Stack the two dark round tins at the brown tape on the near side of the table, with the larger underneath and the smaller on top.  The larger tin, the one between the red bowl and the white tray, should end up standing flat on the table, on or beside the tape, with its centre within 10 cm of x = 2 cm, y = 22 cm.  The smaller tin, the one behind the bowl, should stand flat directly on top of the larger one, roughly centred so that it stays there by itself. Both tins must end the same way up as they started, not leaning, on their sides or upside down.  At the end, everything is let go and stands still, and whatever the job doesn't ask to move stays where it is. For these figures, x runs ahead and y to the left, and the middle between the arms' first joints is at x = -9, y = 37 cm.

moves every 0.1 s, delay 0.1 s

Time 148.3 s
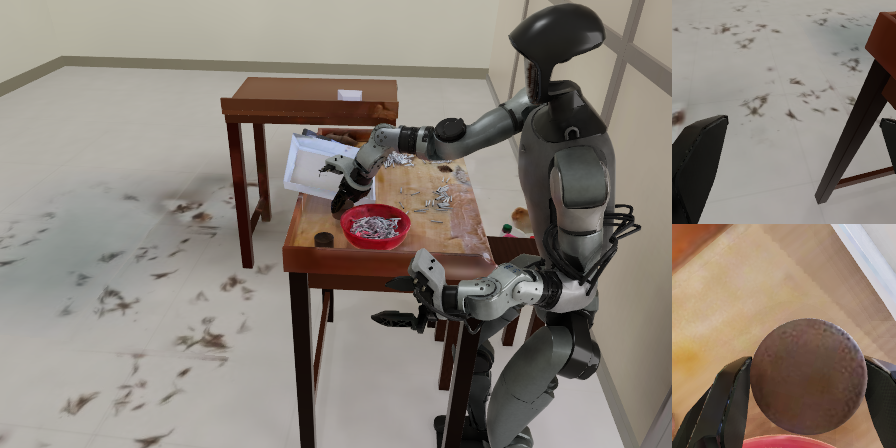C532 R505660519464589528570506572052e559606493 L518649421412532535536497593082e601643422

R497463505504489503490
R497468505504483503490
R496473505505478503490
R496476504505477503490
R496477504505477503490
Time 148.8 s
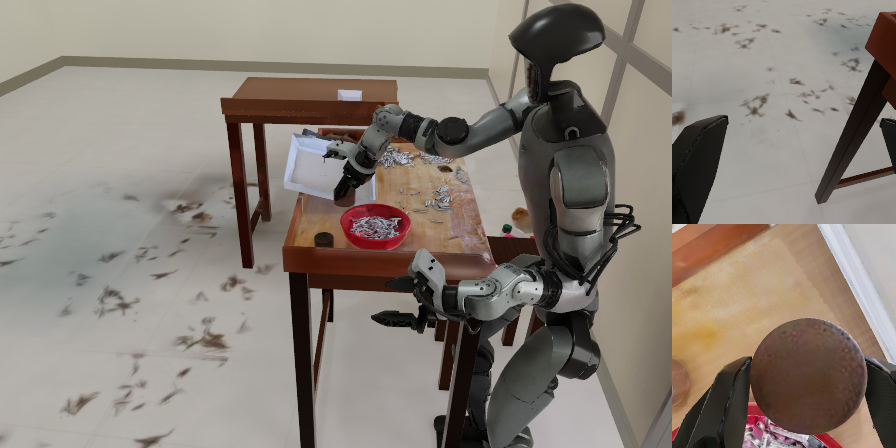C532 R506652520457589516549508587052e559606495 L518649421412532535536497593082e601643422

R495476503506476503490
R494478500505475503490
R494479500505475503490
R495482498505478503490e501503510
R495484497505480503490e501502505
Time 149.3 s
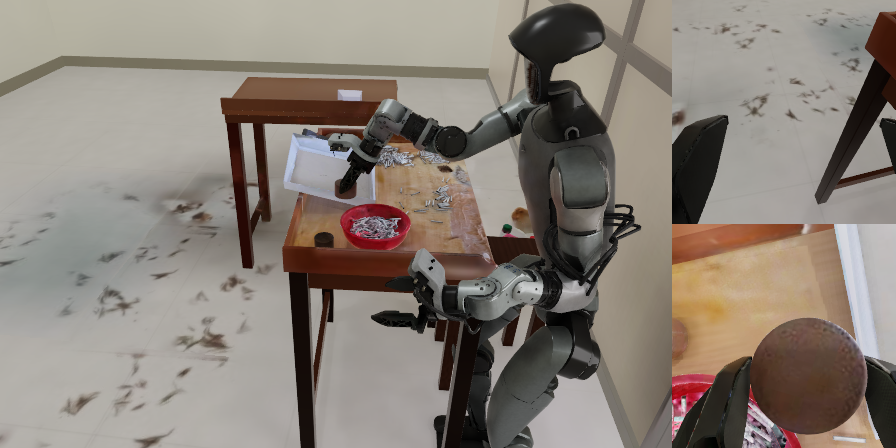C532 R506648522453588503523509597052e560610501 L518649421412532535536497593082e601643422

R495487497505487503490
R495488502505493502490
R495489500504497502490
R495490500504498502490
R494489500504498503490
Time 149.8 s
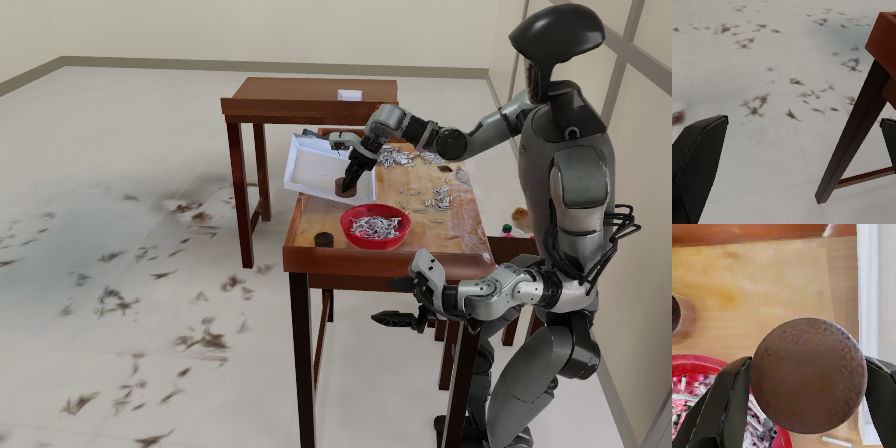C532 R506648522452588499513509599052e560611502 L518649421412532535536497593082e601643422

R494489500504498503490
R494489500504498503490
R494489500504498503490
R494489500504498503490
R494489500504498503490
R495491500503499502490
R497494499
R499497499
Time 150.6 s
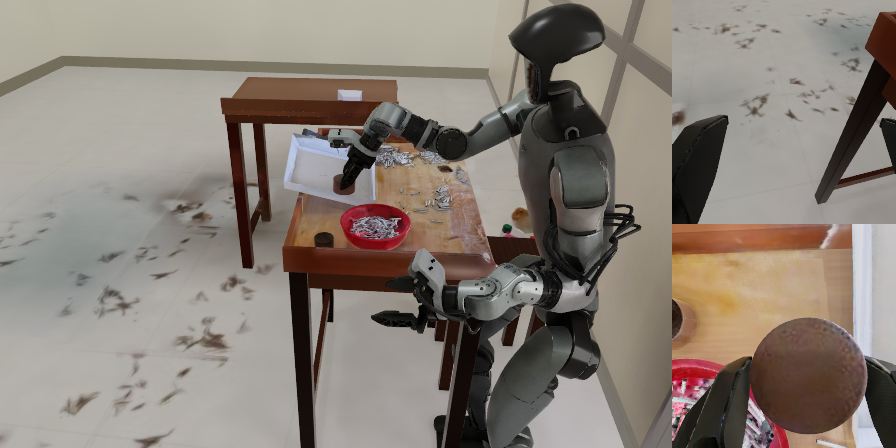C532 R504645522450587500512506599052e560610502 L518649421412532535536497593082e601643422

hold
hold
hold
R502499498500495500490
R504499498500491500490
R509499498501482499490
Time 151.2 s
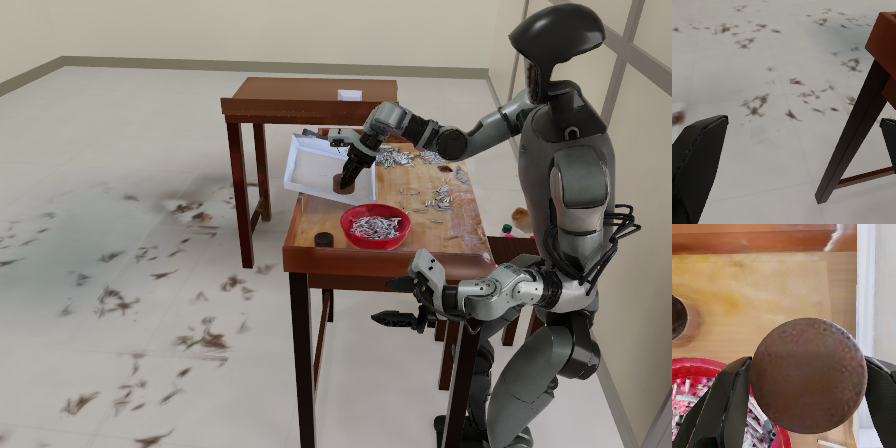C532 R505646521451587498507507600052e561612505 L518649421412532535536497593082e601643422

R512498497501475499490
R517497494502467499490
R520496490501463499490
R526498483500459498490
R531502471497457496490
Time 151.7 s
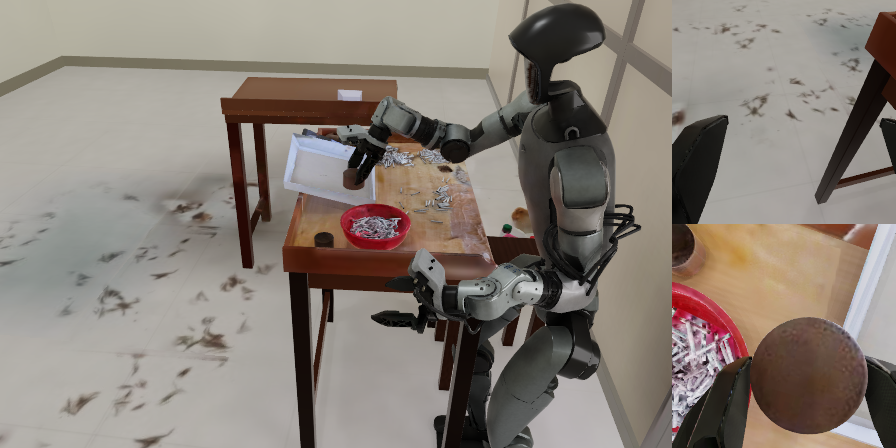C532 R513644522459589480458502591052e571616521 L518649421412532535536497593082e601643422

R544505471496459497490
R554505471496462499490
R560504471495464500490
R560500471496465502490
R558500475496468502490
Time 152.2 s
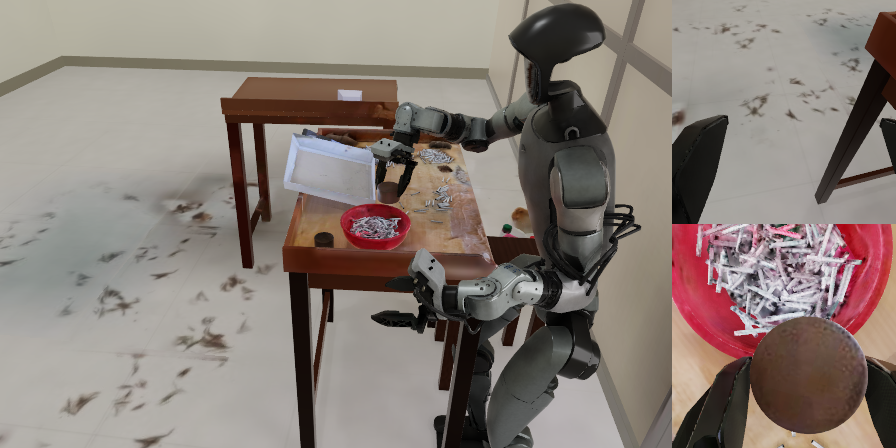C532 R538650511481590460416507554052e587618535 L518649421412532535536497593082e601643422

R557501478496471503490
R550507481497478503490
R544514485498484503490e540498508
R535520489499493504490e537496506
R531526490499498502490
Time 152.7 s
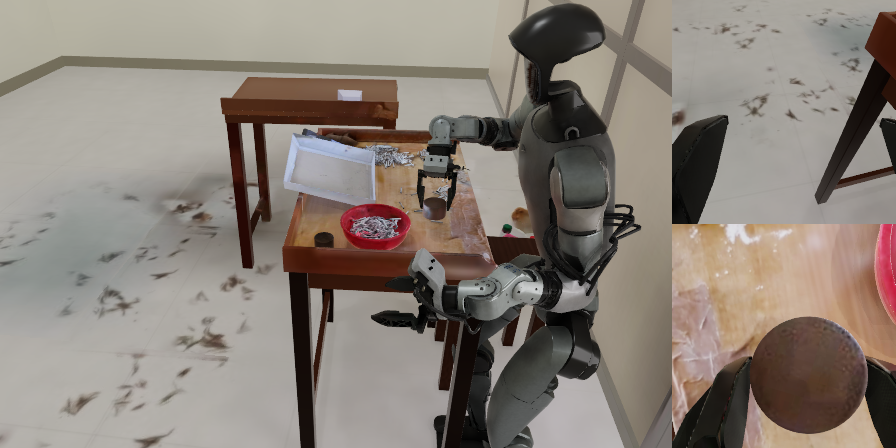C532 R560657503493589454404507529052e603620538 L518649421412532535536497593082e601643422

R520526491498500502490
R510523497
R502519502
R500517505
R499510505
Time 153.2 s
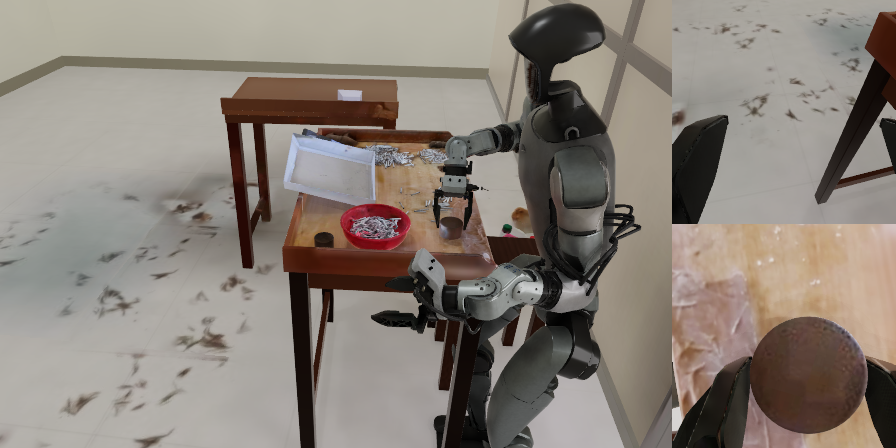C532 R564665499493588452404506526052e610621538 L518649421412532535536497593082e601643422

R499505506500503500490
R499502506500503500490
R499501506500504499490
R499501506500504499490
R499501506500504499490
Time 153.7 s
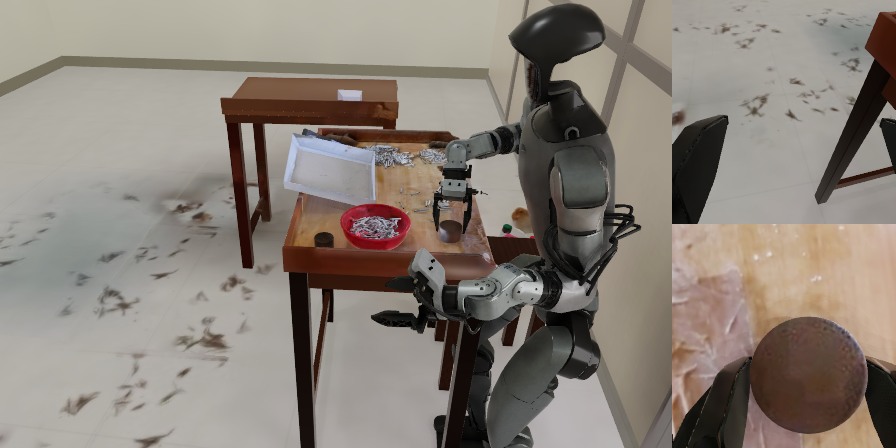C532 R564666500493588452404506526052e611621538 L518649421412532535536497593082e601643422

R499500505500503500490
R499500505500503500490
R499500505500503500490
R499500505500503500490
R499500505500503500490
R499500504500503500490
R500501503
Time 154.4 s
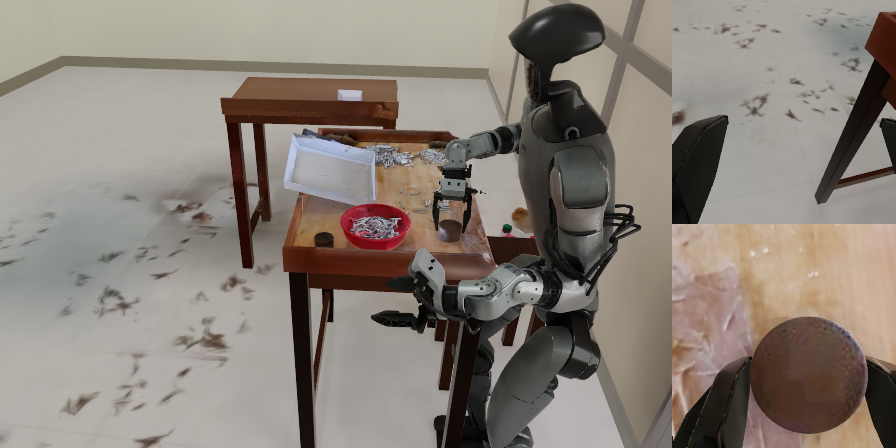C532 R564666501492588453404506528052e611621537 L518649421412532535536497593082e601643422

hold
hold
hold
hold
R500500501500501499526
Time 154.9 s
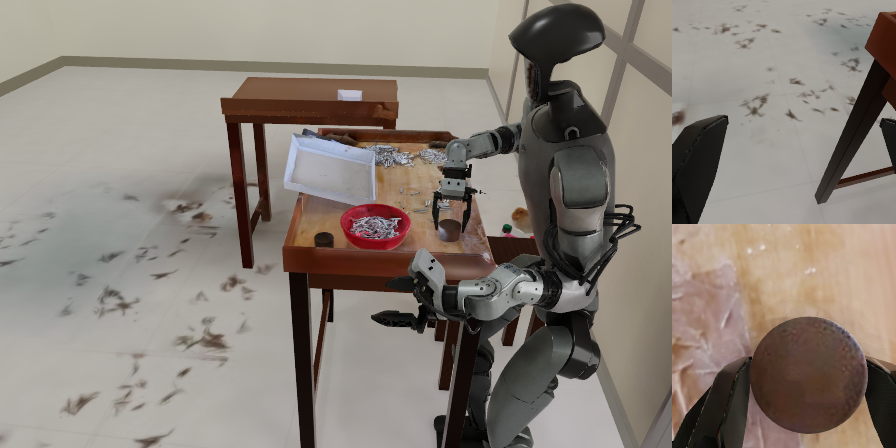C532 R564666501491588453404506528052e611621537 L518649421412532535536497593082e601643422

R500500501500501499526
R500500501500500499522
R500500500500500500505
hold
hold
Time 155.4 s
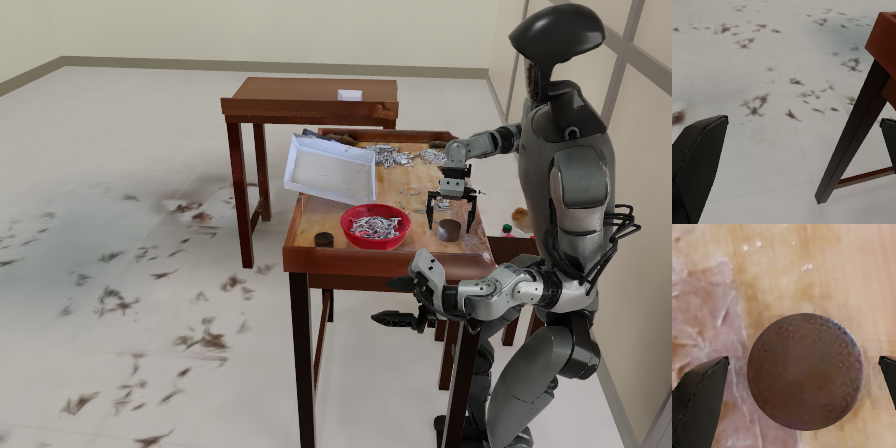C532 R564666501491588453405506529077e611621538 L518649421412532535536497593082e601643422

hold
R501492499
R500484499
R499473499499501501500
R496465499
R478467497498509502500
R461472495497516502500e457498500
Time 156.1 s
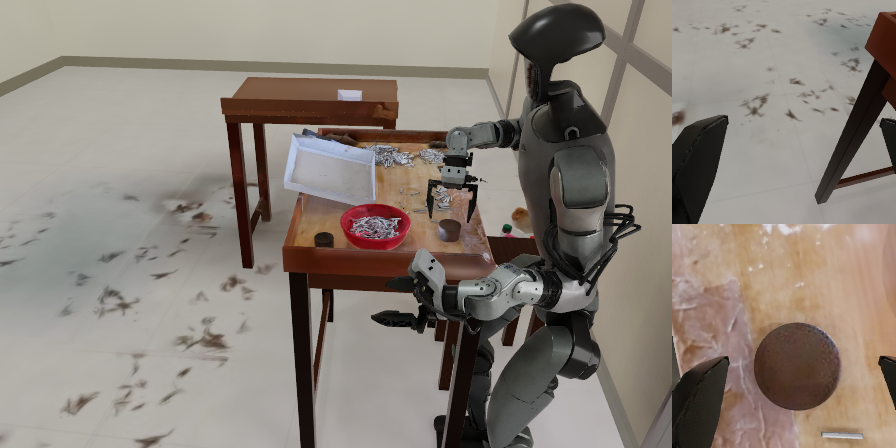C532 R558654500485586452406502534077e603620537 L518649421412532535536497593082e601643422

R449482493496523501500e449503492
R447492494496527498500
R444498494497529498500
R442500497498531499500
R440502499499532500493
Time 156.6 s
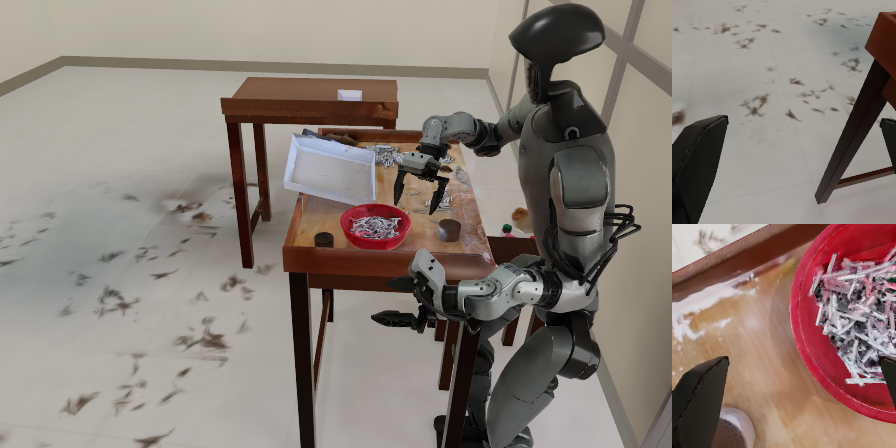C532 R533648494465582455424504565076e583622528 L518649421412532535536497593082e601643422

R439504500500532501493
R438506501501532501492
R437505501502533502500
R443505503502531502495
R448505504502527502500
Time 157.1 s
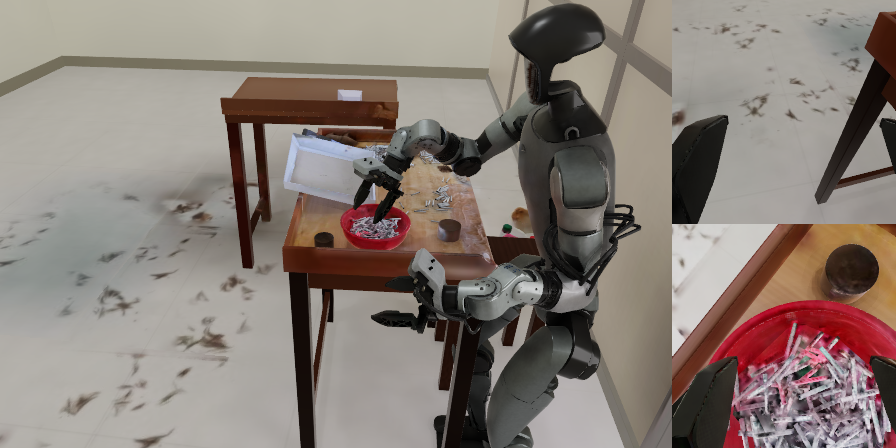C532 R510650490449581471457505590066e570623511 L518649421412532535536497593082e601643422

R461504507503520502500
R472502506503514502500
R484499505503508502500
R490495500502503502500
R494494500503500502500
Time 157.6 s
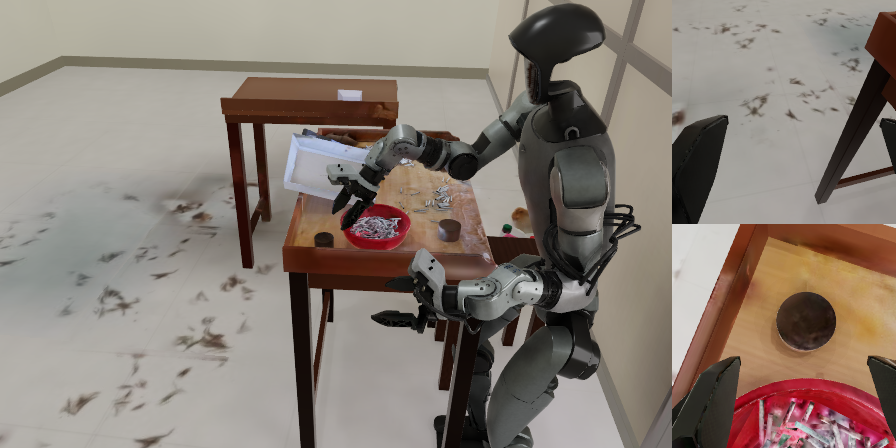C532 R501654492444581484477504597065e565619499 L518649421412532535536497593082e601643422

R495492498502498503500
R496492497502498503500
R495491497502498503500
R496491498502499503500
R496492497503498503500
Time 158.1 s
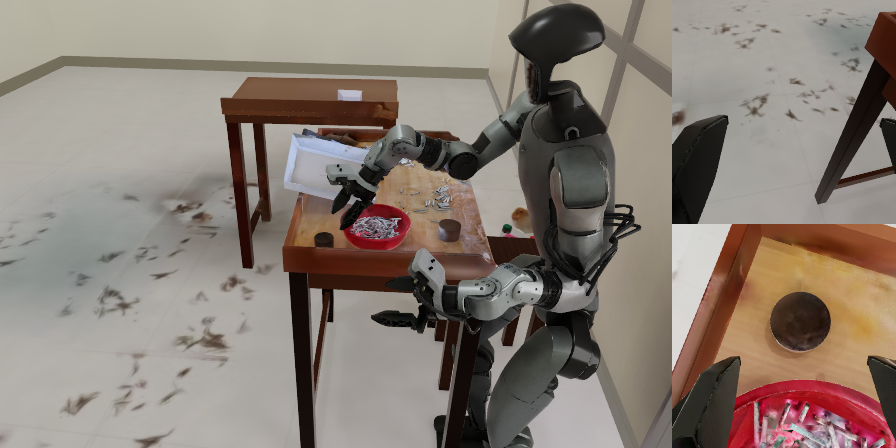C532 R500654493444581484477504597065e565619499 L518649421412532535536497593082e601643422

R496492498503498503500
R496492497502498502500
R496492497502498502500
R496492498502499502500
R496492498502499502500
R489496496503498504500
R483499493503498505500
R482502492503498505500
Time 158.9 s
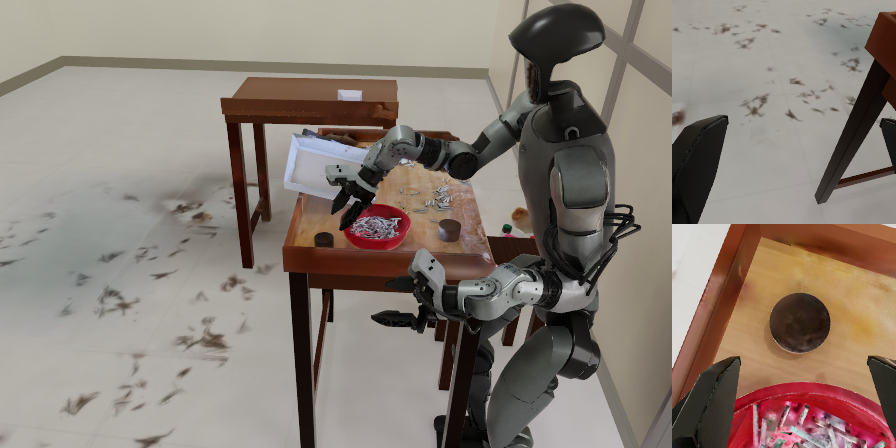C532 R499655492443581485477502597065e565618499 L518649421412532535536497593082e601643422

R485504493502498504500
R488504494502498503500
R489502493501497503500
R490501493501497503500
R490501494501498503500
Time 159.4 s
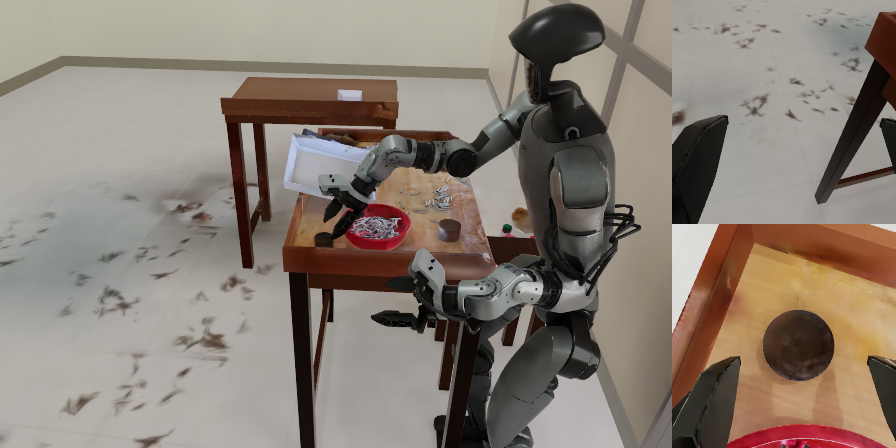C532 R495660492442580485477501597065e563617497 L518649421412532535536497593082e601643422

R491498495501498503500
R491497494501498502500
R491497494501498502500
R491497496501498503500
R491498497501498503500
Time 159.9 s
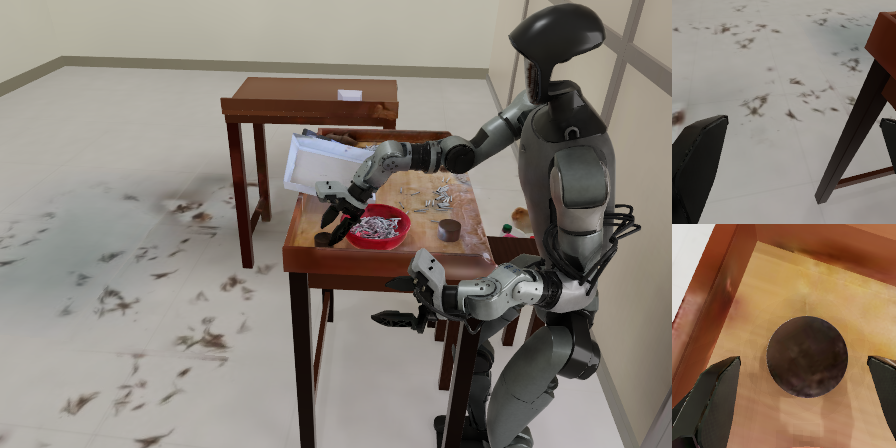C532 R494663491443581485477502597065e562614497 L518649421412532535536497593082e601643422

R490497497502498503500
R492497497502499502500
R493495497501499503500
R494493498501499503500
R493490498501498503500
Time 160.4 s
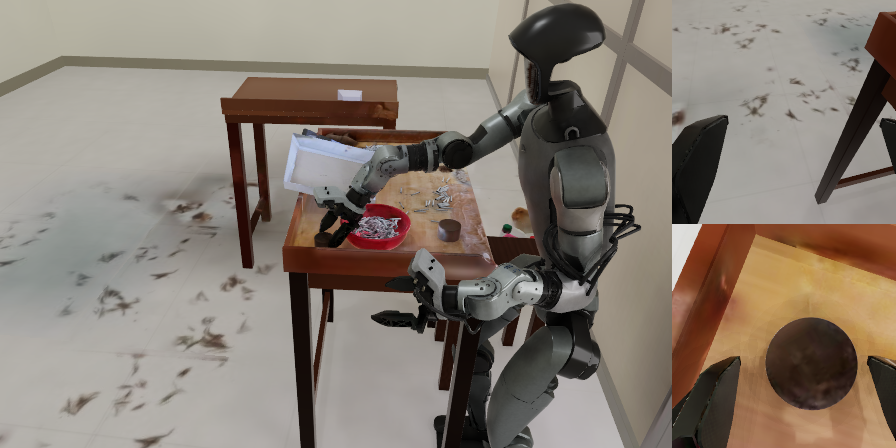C532 R493665490443580485476501597065e561612497 L518649421412532535536497593082e601643422

R494491499502498503500
R494491498502498503500
R493489498502499503500
R494490497501499503500
R494490497501498503500
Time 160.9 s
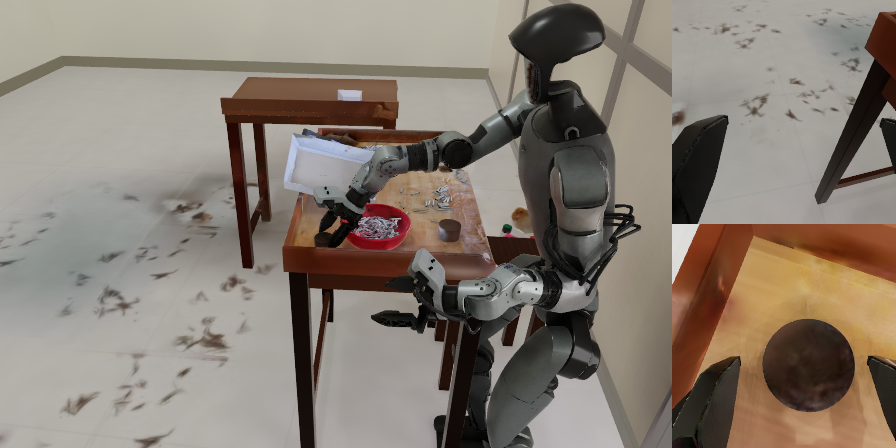C532 R493665491443581485477501597065e561612497 L518649421412532535536497593082e601643422

R494490497501498503500
R494490497502498503500
R494490497502498503500
R494490498502498503500
R494490497501498503500
R494490497501499503460
R495491497501499502460
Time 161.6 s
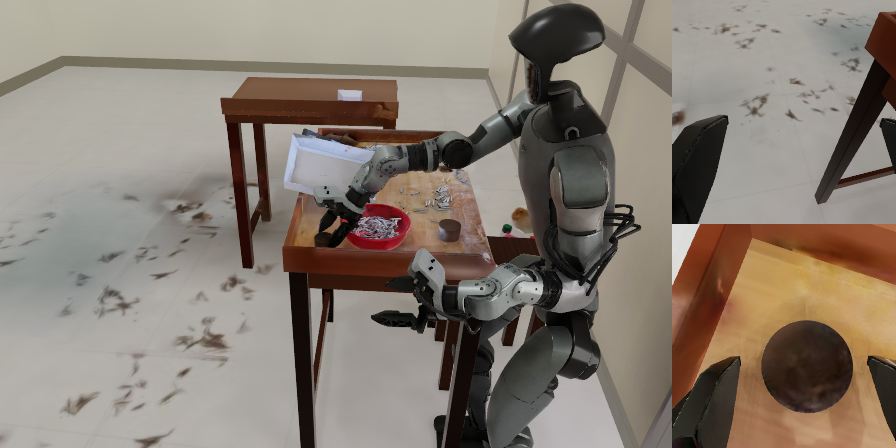C532 R493665491442580485477501597048e561612497 L518649421412532535536497593082e601643422

R495491497501498502460
R495491497502498502460
R495491497502498502460
R495491498502498502460
R495486497501498502490
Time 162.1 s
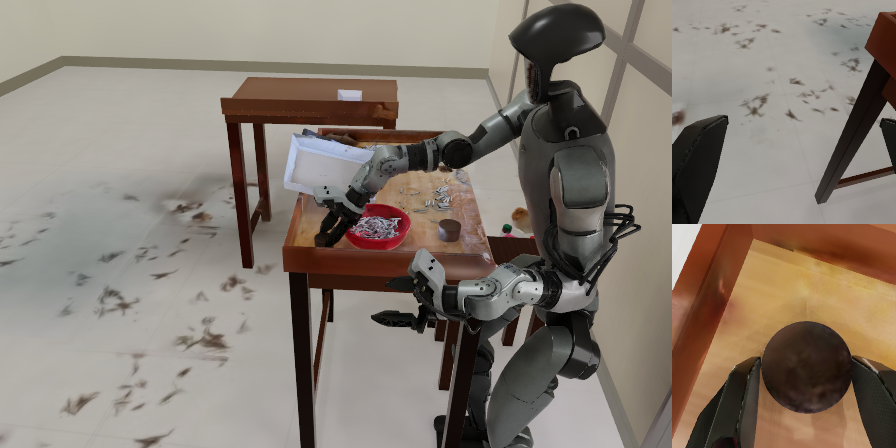C532 R493665491442580485477501597044e561612497 L518649421412532535536497593082e601643422

R495480497501498503490
R495473498501499503490
R495468498502498504490
R498465497502498503490
R501464498503498503490
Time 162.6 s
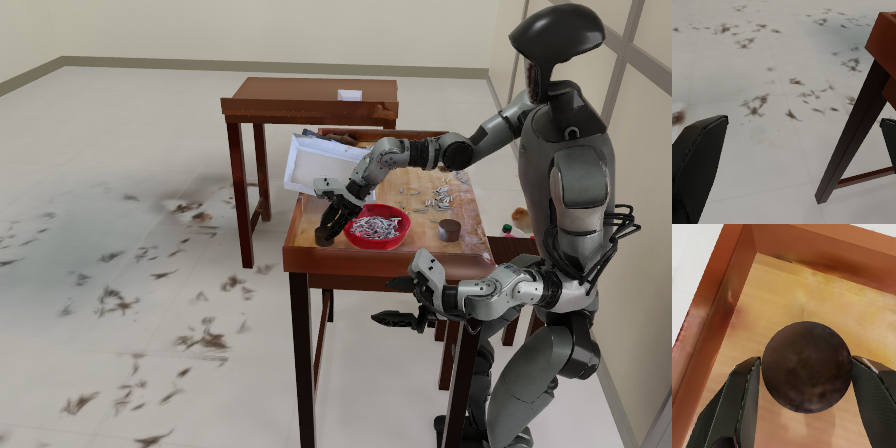C532 R494658491443580484478503597044e562613498 L518649421412532535536497593082e601643422

R504461499503498503490
R506461500503498503490
R503470500503498503490
R500481500503499503490
R498489498503498502490
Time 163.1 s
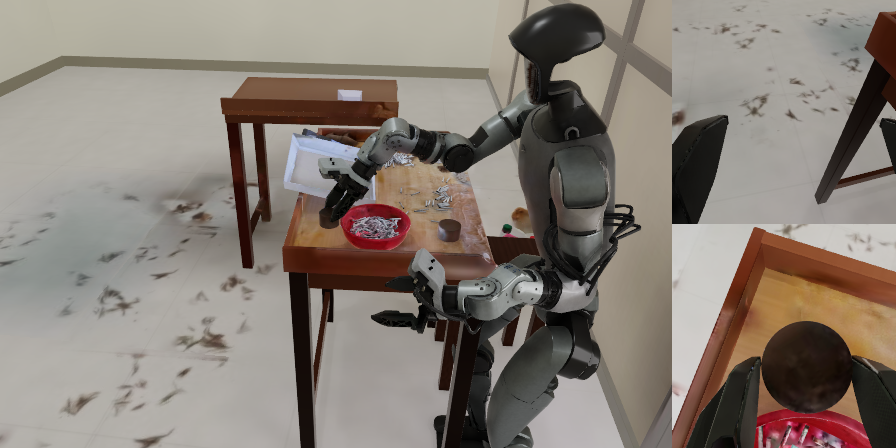C532 R496649491443580484477503597044e562614498 L518649421412532535536497593082e601643422

R496490499503499503490
R496490498503498503490
R495490499503498503490
R495490498502498503490
R495490499502499503490
R495490498502499503490
R495490498503498503490
R495490497503498503490
R495490497503498503490
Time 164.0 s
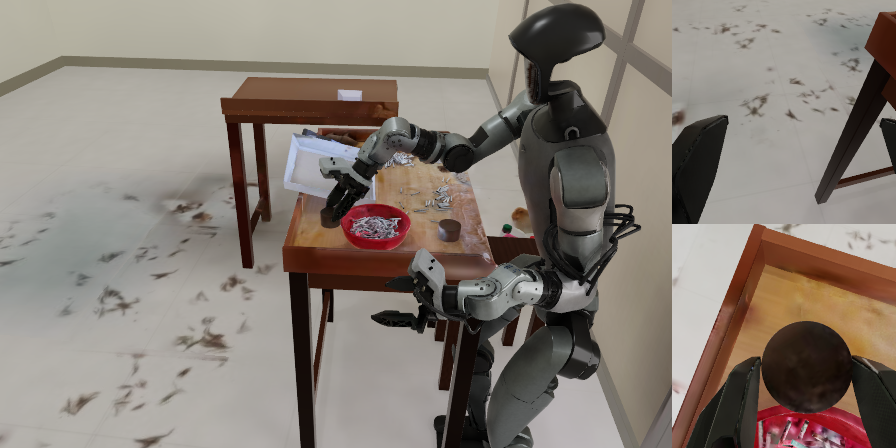C532 R497649491443581484477503597044e562614498 L518649421412532535536497593082e601643422

R495489498502498504490
R495489497502498504490
R499488498502495504490
R504488500502491503490
R513487502502484503490
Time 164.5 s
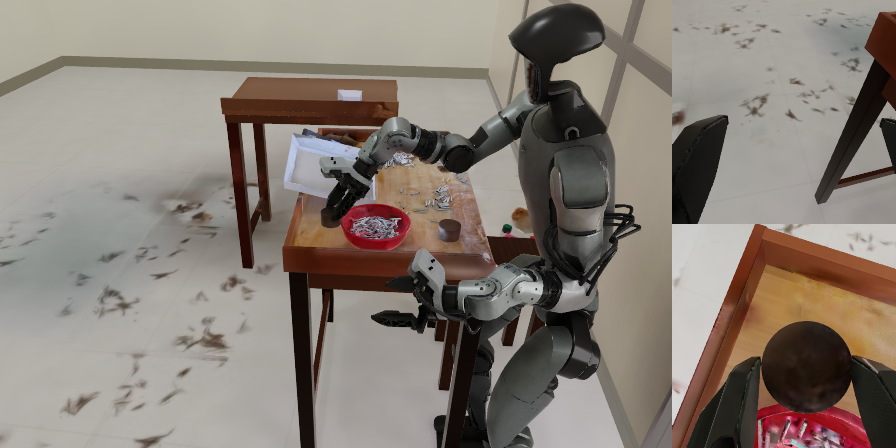C532 R498649493443580482473503596044e564616504 L518649421412532535536497593082e601643422

R520487501502478503490
R529486499501471502490
R535486497501466502490
R542487498500464501490
R547488496499462501490
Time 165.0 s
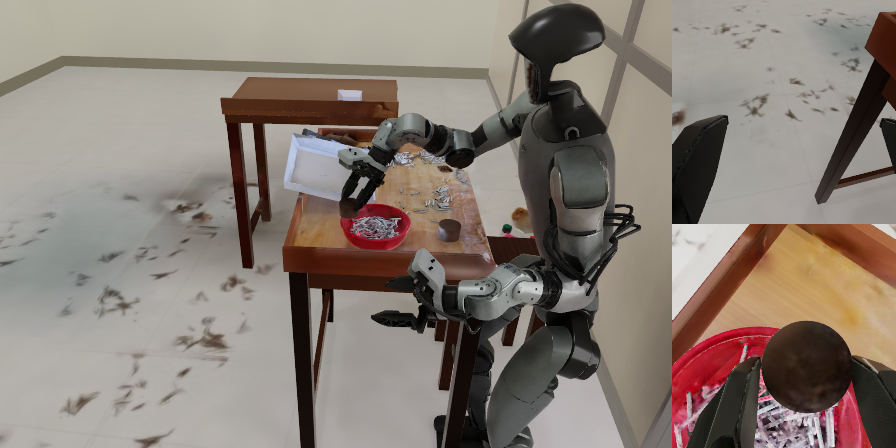C532 R510647498453581465442502582044e571619519 L518649421412532535536497593082e601643422

R552489499499464501490
R555489503499466502490
R557491505498469502490
R555491507498472503490
R552495508498476504490
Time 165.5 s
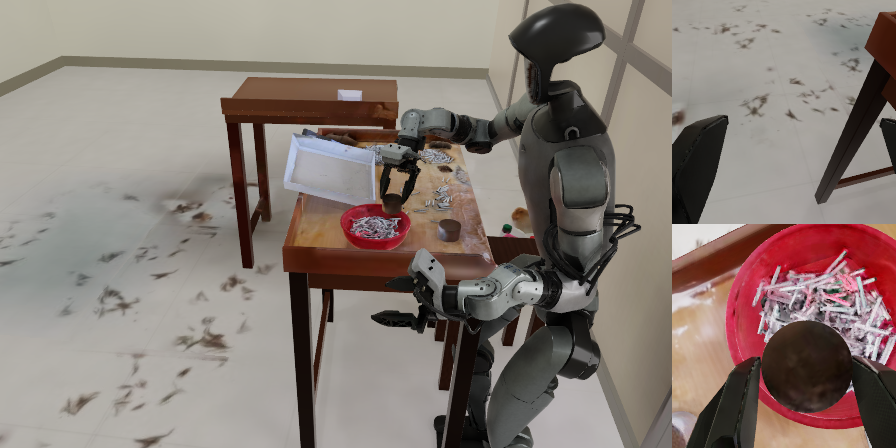C532 R538647503478581445411506545044e590618536 L518649421412532535536497593082e601643422

R550500510499478505490e548488521
R543504509499481505490e544485516
R536506508499484505490
R523504502497488505490
R515502504499491504490
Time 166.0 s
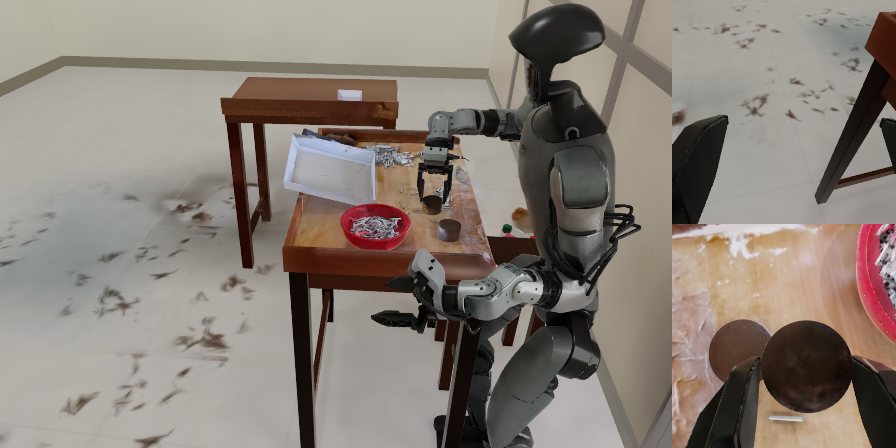C532 R556652507490579440403505524044e606615542 L518649421412532535536497593082e601643422

R505498502500495503490e506488505
R501498502e502489505
hold
hold
hold
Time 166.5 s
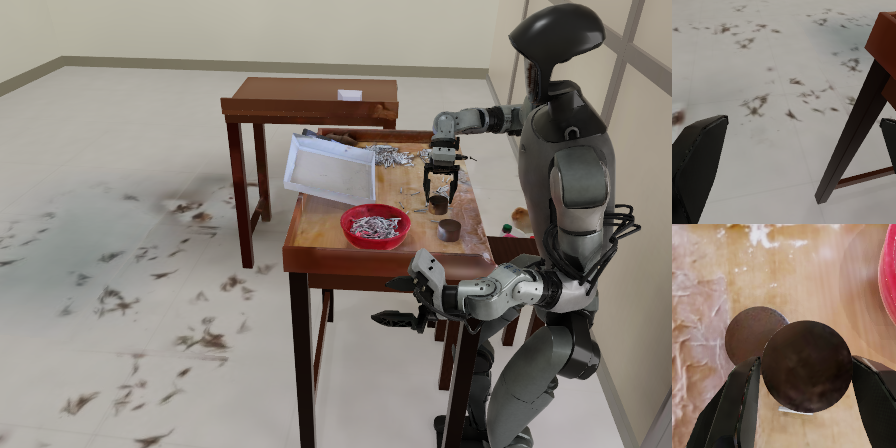C532 R557651507490579440402504520044e609613543 L518649421412532535536497593082e601643422

hold
hold
hold
hold
R504501497
R509503493
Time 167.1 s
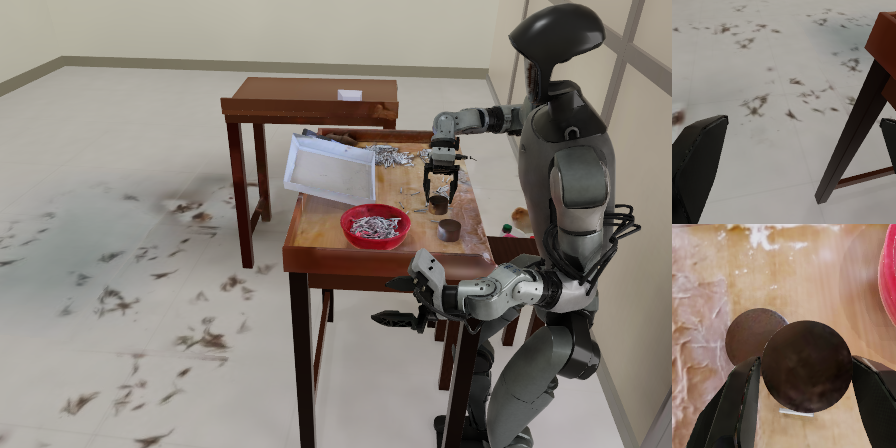C532 R557651507490579440402504521044e610613543 L518649421412532535536497593082e601643422

R516505486
R519506482
R514509486e511499499
R509513491e507500499
R504514496
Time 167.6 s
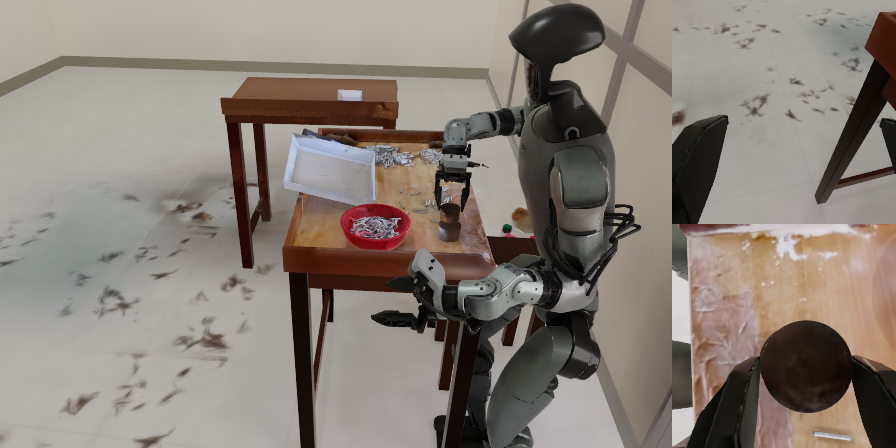C532 R563655502490579439402504521044e614613542 L518649421412532535536497593082e601643422

R503513497
R502509500
R501505500
R501503500
R502503500
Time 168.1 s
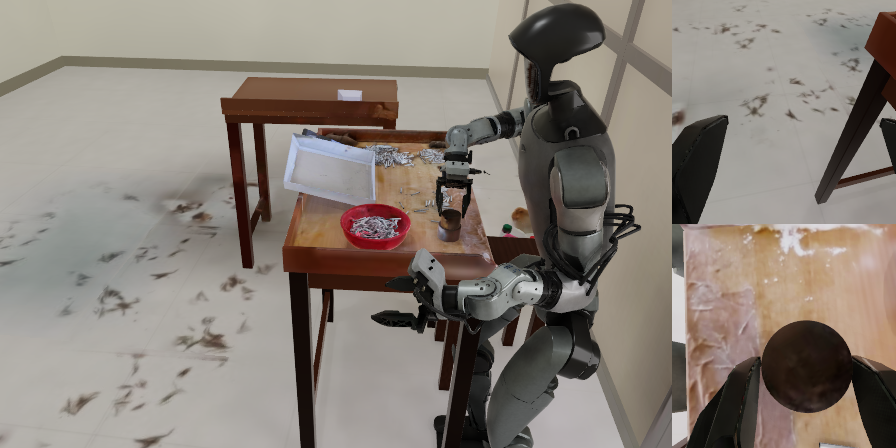C532 R564657501490579439402503520044e614613542 L518649421412532535536497593082e601643422

R502503501
R502503501
R502503501
R502503501
R502503501
R502503501
R502503501
R502503501
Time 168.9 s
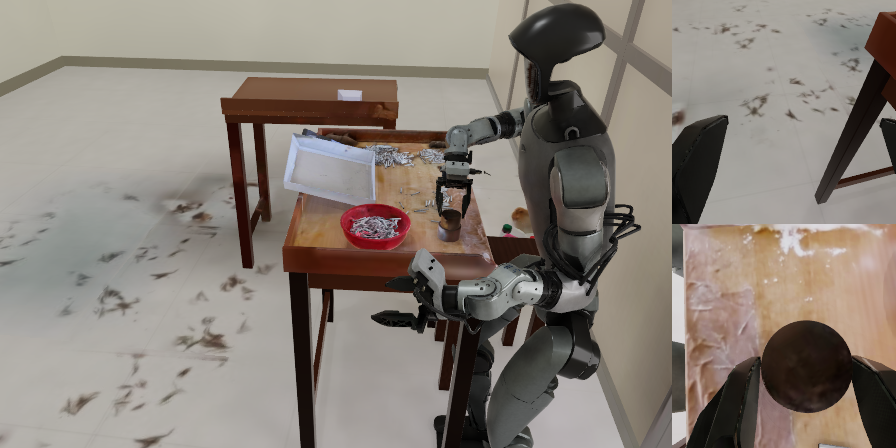C532 R564657501490579439402503520044e614613542 L518649421412532535536497593082e601643422

R501502501
R502502501501501499521
R502503501501501499521
R501502500500500499519
hold
hold
